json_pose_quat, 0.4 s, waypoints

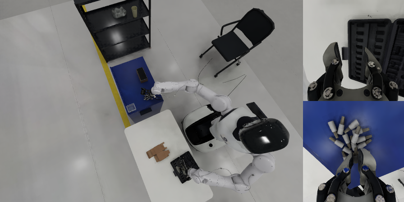R 413 -683 188, 21 -18 -96, -63 -78 0, 11. L 508 89 104, 36 -36 -86, -93 -4 -38, 45. Camera 641 -246 1531, -15 -27 -95, -88 48 0
{"right": {"position": [0.413, -0.683, 0.188], "rotation": [0.049, 0.933, -0.332, 0.132], "gripper": 0.011}, "left": {"position": [0.508, 0.089, 0.104], "rotation": [0.005, -0.671, 0.692, -0.266], "gripper": 0.045}}

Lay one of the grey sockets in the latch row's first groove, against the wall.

{"right": {"position": [0.415, -0.683, 0.209], "rotation": [0.050, 0.932, -0.331, 0.138], "gripper": 0.002}, "left": {"rotation": [0.006, -0.671, 0.692, -0.266]}}
